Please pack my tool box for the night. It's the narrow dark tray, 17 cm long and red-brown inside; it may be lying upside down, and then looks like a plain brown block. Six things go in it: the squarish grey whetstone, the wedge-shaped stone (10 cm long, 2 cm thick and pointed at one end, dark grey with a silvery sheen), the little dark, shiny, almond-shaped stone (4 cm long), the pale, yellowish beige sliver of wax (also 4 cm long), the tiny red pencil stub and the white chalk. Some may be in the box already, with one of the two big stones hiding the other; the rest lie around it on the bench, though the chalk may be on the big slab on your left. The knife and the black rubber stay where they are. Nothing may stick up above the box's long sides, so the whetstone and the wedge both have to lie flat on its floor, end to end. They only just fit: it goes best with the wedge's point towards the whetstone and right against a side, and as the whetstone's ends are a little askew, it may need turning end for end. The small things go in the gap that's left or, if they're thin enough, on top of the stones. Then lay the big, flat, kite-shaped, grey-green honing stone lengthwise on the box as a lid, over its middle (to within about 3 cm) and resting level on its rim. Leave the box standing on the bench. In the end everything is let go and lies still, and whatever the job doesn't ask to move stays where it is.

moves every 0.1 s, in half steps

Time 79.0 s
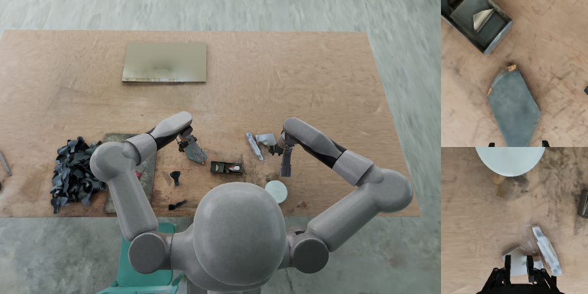C570 R574760337500600500400500507023e622668281 L464786356500600501422501437069e425677303

L500532498
L498540498e496542502
L498536496e492542499
L502528496
L500516500
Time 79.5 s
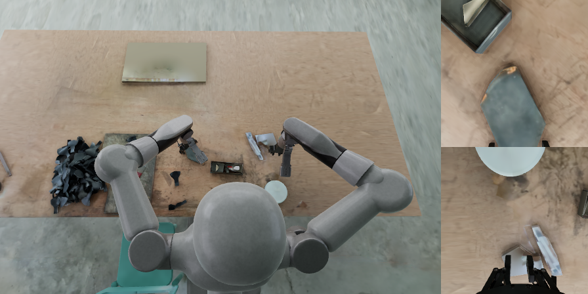C570 R574760337500600500400500507023e622668281 L463794356500600500422500437069e424684303

L502510500
L502506498500502500477
L502502498500502500477
L502500498500502500486
L502502498500502500490
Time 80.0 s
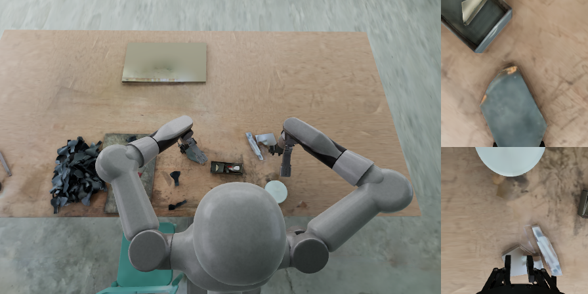C570 R574760337500600500400500507023e622668281 L463795356500600501422501437057e425684303

L502502498500502500490
L502500498500502500490
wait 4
L500488498
L500474498
L504446500500496500490
L510426499
L542432486502488498490
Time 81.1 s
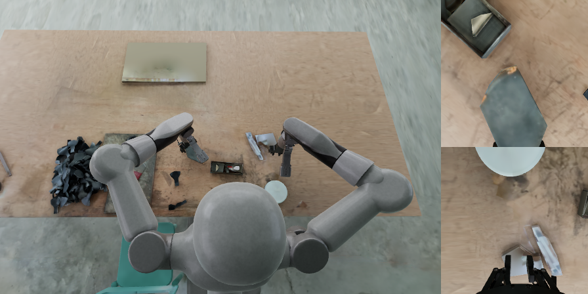C570 R574760337500600500400500507023e622668281 L464787354499600500422499437057e423679302

L567448468502478498490
L591466453500474498490
L597476449500472500490
L604490442498472500490
L608498440500472498490
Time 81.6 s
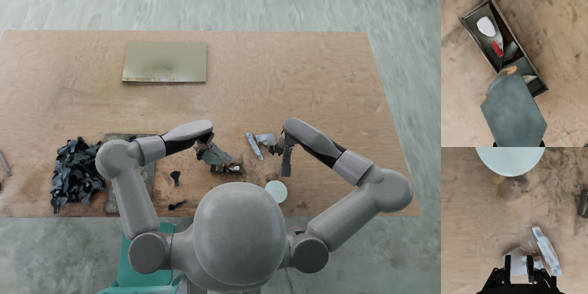C570 R574760337500600500400500507023e622668281 L488779342499600501444500417057e430676304

L606508440500472498490
L602514440498474498490e563520518
L575512455498482498490e549516513
L549506471500490500490
L523502488500494500490
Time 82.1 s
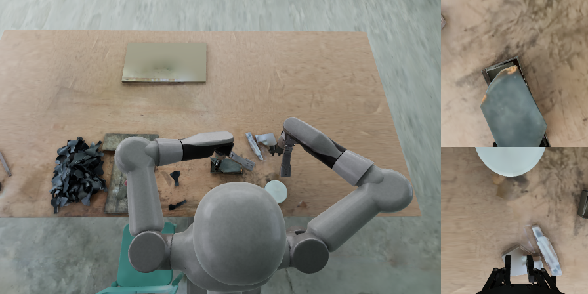C570 R574760337500600500400500507023e622668281 L505782332499600502460501408057e440680308

L511500493
hold
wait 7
L500506500
L502514500
L502522502
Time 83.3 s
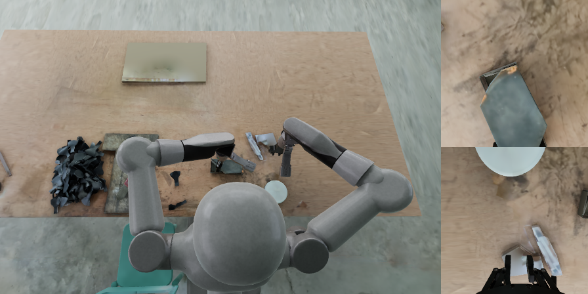C570 R574760337500600500400500507023e622668281 L507783331499600501460500408057e441681308

L502526504500502500490
L500520502
L500510504
L500504504500500500514
L500502504500500500514
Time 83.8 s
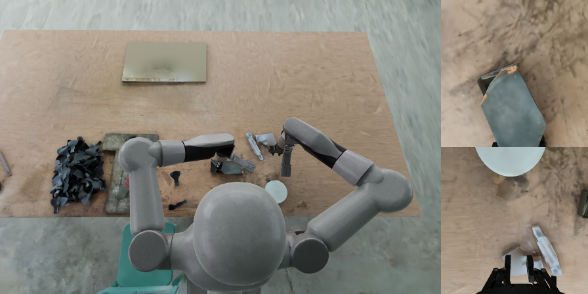C570 R574760337500600500400500507023e622668281 L507787331500600500460500409059e442684308

L500502504500500502510
hold
hold
hold
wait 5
L500488500
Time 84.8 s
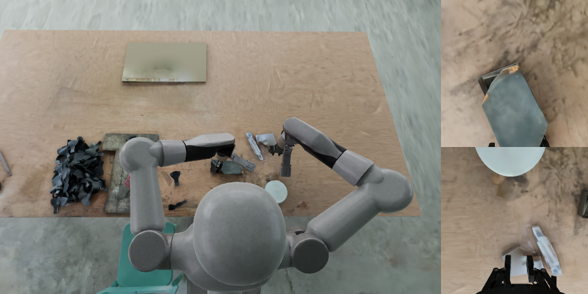C570 R574760337500600500400500507023e622668281 L507787331499600500460500408069e443684308

L500476500
L486456501
L472444497
L432450501
L397462502
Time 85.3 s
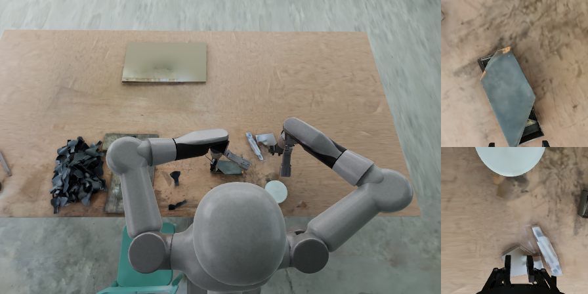C570 R574760337500600500400500507023e622668281 L497777332499600500459500409069e433676305

L373468504
L373464504
L373468504
L371472504
L371480502
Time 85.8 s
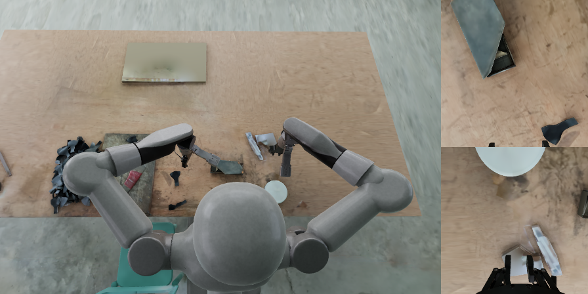C570 R574760337500600500400500507023e622668281 L464770334499600500459499409069e410668292

L373484502
L406490499
L440494498
L474498497
L492498499
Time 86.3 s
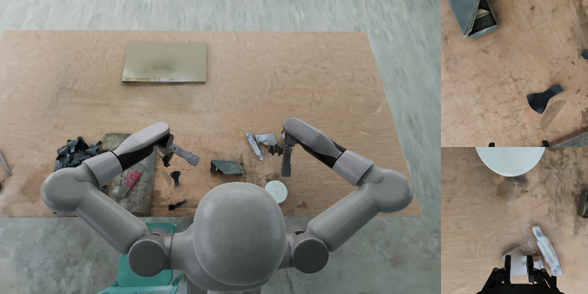C570 R574760337500600500400500507023e622668281 L446768334499600500460499409069e400667282

hold
hold
hold
hold
hold
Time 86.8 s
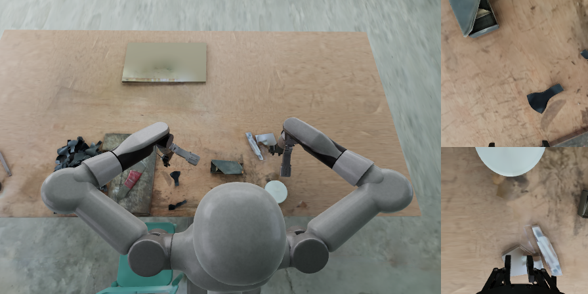C570 R574760337500600500400500507023e622668281 L446768334499600500460499408069e400667282

hold
hold
hold
hold
hold
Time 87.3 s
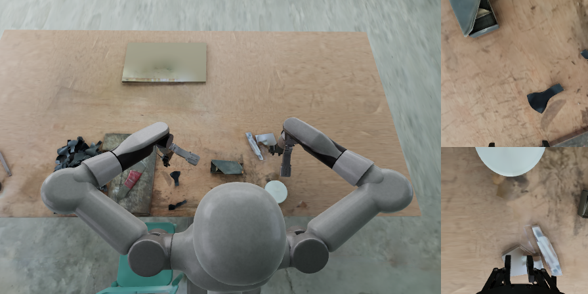C570 R574760337500600500400500507023e622668281 L446768334499600500460500408069e400667282

hold
hold
hold
hold
hold
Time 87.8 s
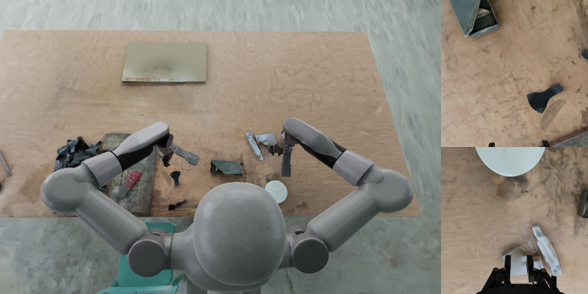C570 R574760337500600500400500507023e622668281 L446768334499600500460500408069e400667282

done
